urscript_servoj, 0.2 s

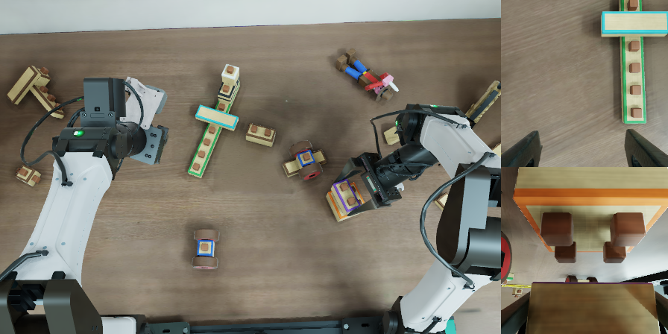R joints -8 110 70 -73 -39 55, 265 -175 76, -24 66 -71, -94 -34 1, 63. L joints -2 89 68 -41 10 18, 379 213 151, 46 -18 -87, -36 -93 0, 53. Camera 29 31 896, 35 -1 -94, -3 -100 0
servoj([-0.1373, 1.9230, 1.2183, -1.2803, -0.6788, 0.9524]) # right
rq_move(83) # right
servoj([-0.0395, 1.5502, 1.1872, -0.7111, 0.1710, 0.3100]) # left
rq_move(111) # left

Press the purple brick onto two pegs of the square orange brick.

servoj([-0.1365, 1.9259, 1.2135, -1.2697, -0.6879, 0.9508]) # right
rq_move(194) # right
rq_move(112) # left
